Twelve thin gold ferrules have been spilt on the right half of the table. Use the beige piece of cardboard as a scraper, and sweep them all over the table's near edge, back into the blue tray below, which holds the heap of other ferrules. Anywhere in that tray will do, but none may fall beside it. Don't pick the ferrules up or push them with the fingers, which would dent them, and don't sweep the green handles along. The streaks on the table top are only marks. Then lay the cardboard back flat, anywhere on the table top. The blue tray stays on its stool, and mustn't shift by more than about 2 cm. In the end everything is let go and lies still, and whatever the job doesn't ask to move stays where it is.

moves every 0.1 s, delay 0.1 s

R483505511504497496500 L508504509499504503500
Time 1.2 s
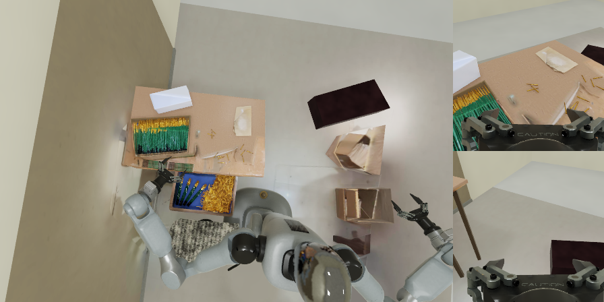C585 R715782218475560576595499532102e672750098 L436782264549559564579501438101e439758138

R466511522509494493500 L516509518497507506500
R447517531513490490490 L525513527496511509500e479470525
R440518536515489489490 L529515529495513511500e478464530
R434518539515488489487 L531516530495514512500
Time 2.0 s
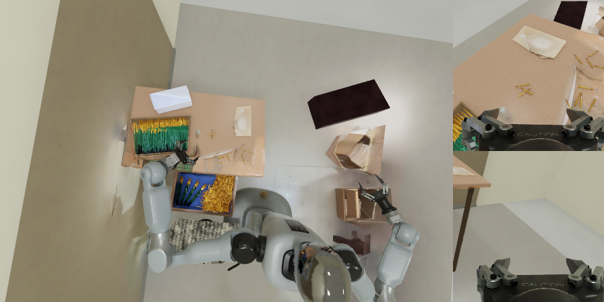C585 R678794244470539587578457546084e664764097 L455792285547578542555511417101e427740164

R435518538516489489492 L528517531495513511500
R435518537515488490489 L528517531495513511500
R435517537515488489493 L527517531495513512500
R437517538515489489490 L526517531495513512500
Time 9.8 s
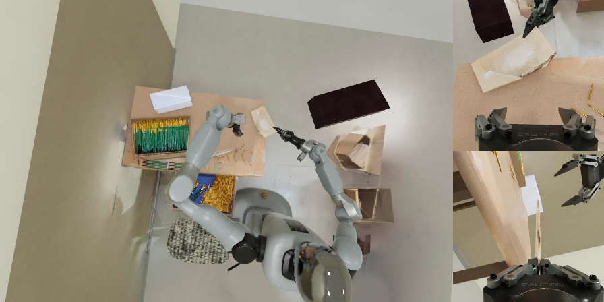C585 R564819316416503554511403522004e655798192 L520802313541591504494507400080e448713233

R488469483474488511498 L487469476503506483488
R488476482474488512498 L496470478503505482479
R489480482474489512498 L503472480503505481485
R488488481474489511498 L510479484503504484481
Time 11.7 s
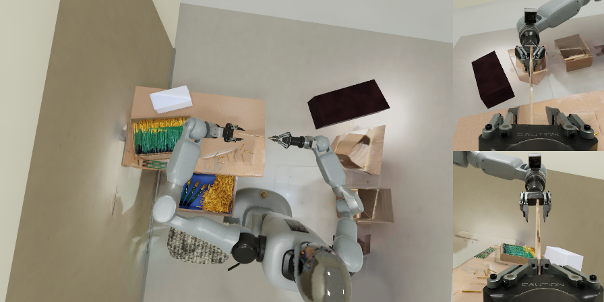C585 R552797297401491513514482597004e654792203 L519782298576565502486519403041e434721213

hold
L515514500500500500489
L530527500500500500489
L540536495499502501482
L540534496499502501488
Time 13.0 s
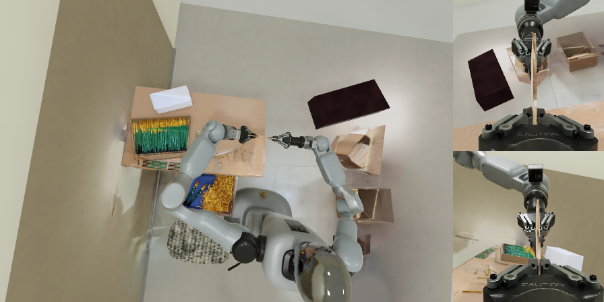C585 R552797297401491513514482597005e655792203 L539800299576565502487518403004e439722223

R526499493498501496532 L496499499
R551498487496503491521 L490497501
R557493484493505483518 L493500498501508505498
R544485479491505479509 L498506495502517510498
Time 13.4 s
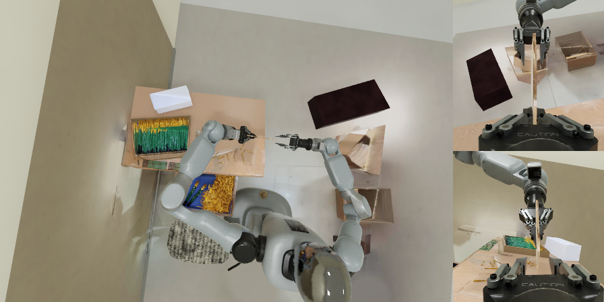C585 R565798294401502516516487598037e665788197 L537800298575567500484518403004e440721224

R531478475492503478507e541470477 L505506494503521512498
R527479477493503478500e532470483 L502507495503520513498
R525478478493504478505 L502508494503520513498
R527480479492504477500 L503508493502520513498
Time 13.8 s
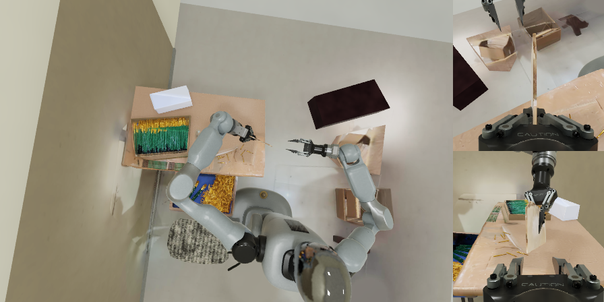C585 R579793285408535520520496598046e681776188 L538803294559579483454516413004e448717234

R522482482494503481500 L503508493502520513498
R517486486495502485500 L503507494503520512498
R509493492497501492500 L502507493503520512498
R503495498 L502508492502520513498
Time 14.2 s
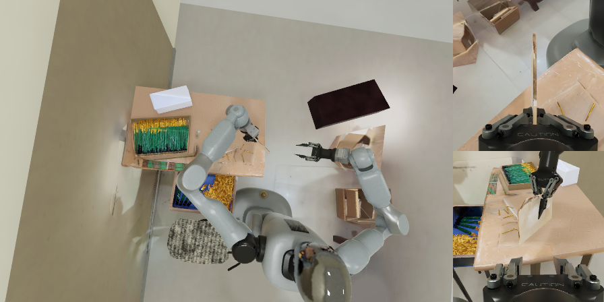C585 R587787279421558519524500597048e688764188 L538807291537588471428508431004e460713244

Re505488499 L503508492502520513498e538480520
Re506486499 L503508493502520513498e540477518
R502500501 L501514494502517511498
L500520494502514509498
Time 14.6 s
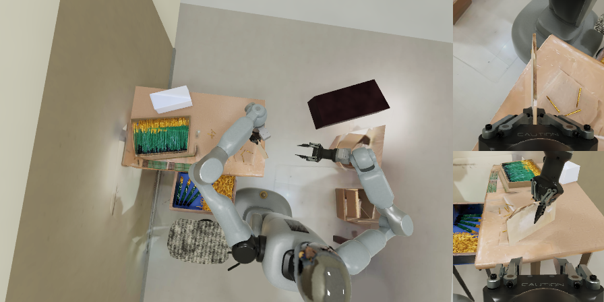C585 R587787278422559519524500597048e690761188 L539810288512594468412495454004e473706251

L498522496501507505514e520496508
Re505488500 L499520497e514496505
Re506485500 L495517499
R502501501 L497515500500500500495
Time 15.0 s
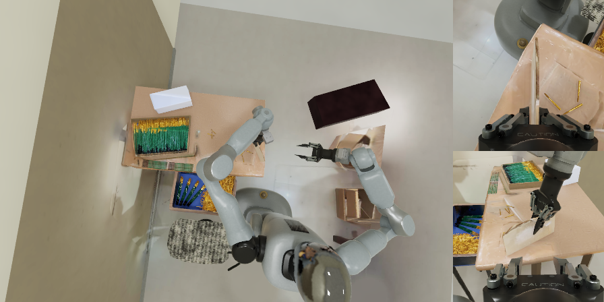C585 R587786278421559519523500597048e690760188 L539818286503595468408490462014e481705254

L499508500499500500492
L500502500500500500494e505498501
Le504496500
hold
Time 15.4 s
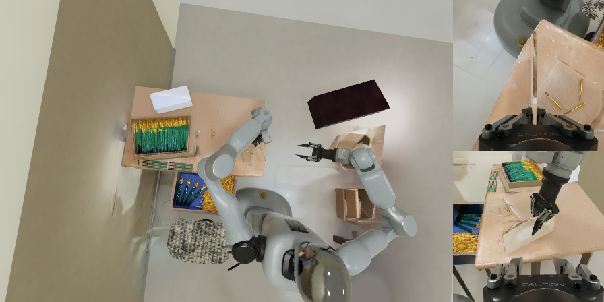C585 R587787278422559519524500597048e691758188 L538821286503595468408490461005e481706254

hold
hold
hold
hold
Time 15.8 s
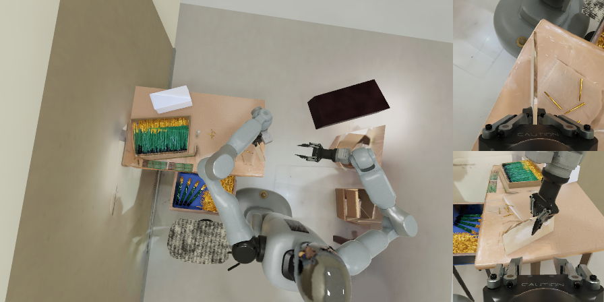C585 R587787278421559519524500597048e691757188 L538821286503595468408490461005e481705254

L490500496
L479499491
L467500487
L464500485
L463500483e474493483
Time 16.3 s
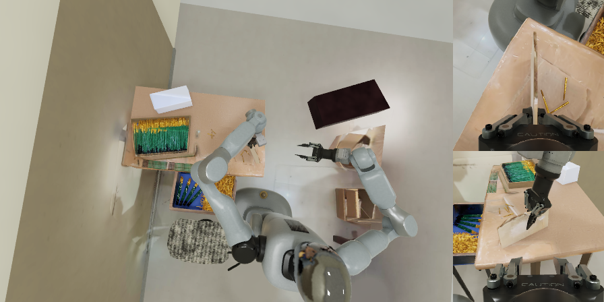C585 R587787278421559519524500597048e691757188 L530821283503595469408490462005e474704250

L464499483e475493482
L463500483
L463500483
L463500483
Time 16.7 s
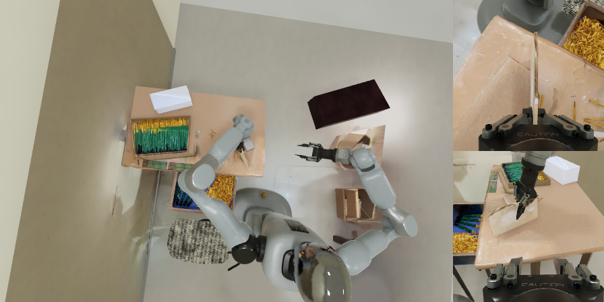C585 R587787278421559519524500597048e691757188 L515821277503595469408490462005e463702243

L464500483
L464500483499499500500
L464500483499497500500
L468500485500486500500
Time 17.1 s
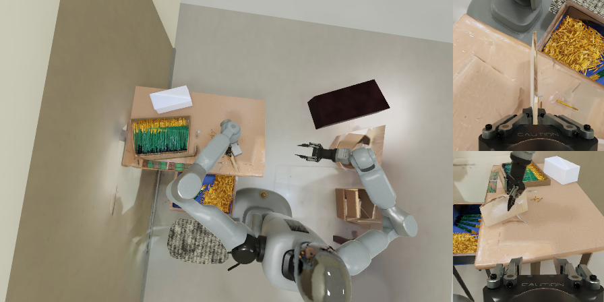C585 R587787278421559519524500597048e691757188 L500820271503595468408490461005e452703233

L473500485500477500500
L476500483499474500500
L478500482499474500500e474508461
L481501479500474500500e474512456
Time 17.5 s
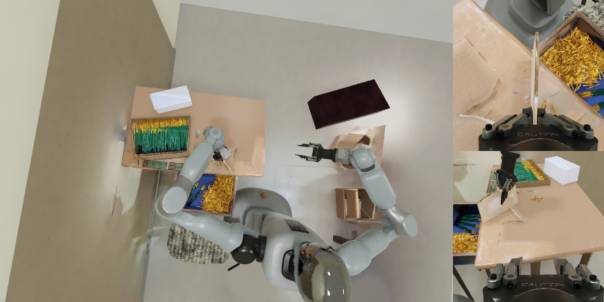C585 R587787278421559519524500597048e691757188 L489820265513595470425490435005e440707218

L483501478500474500500
L485502474499475499500
L488501474500475499500
L492502473500474499500
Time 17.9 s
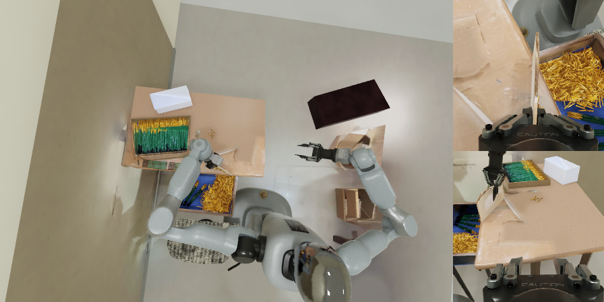C585 R587787278421559519524500597048e691757188 L481819257521595477454489412005e429718198

L499501473500474497500
L498500468500479498496
L495498464500483500495
L497495468506491499500
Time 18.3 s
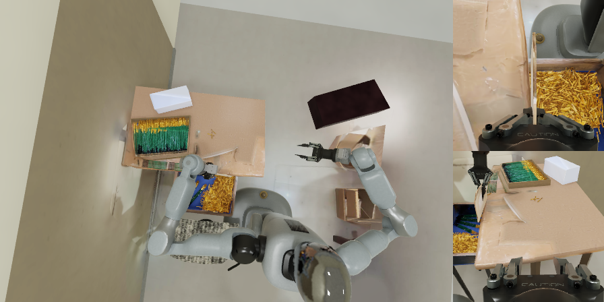C585 R587787278421559519524500597048e691757188 L478820245529595485485489402004e426742172

L498492474511498499500
L501495484507500499500e509505463
L502498495e502497489
hold
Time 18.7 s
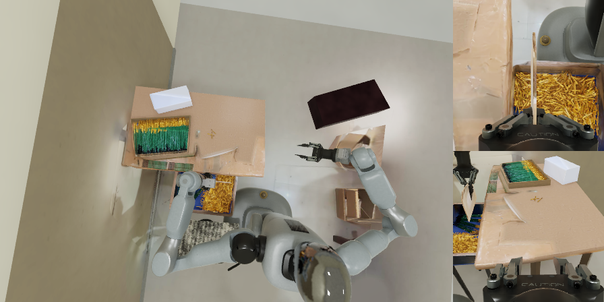C585 R587787278421559519524500597048e691757188 L478818236531595495490498400004e429746154

hold
hold
hold
hold
